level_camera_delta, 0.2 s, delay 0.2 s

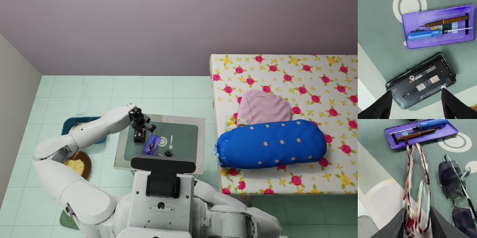R -48 1342 259, -57 54 62, 74 0 68, 30. L -203 1221 474, 13 99 -6, -55 2 -83, 56. Camera 1362, 1 92 40, 100 -1 0

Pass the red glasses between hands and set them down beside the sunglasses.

R496505501501499502494 L498501500500500500501
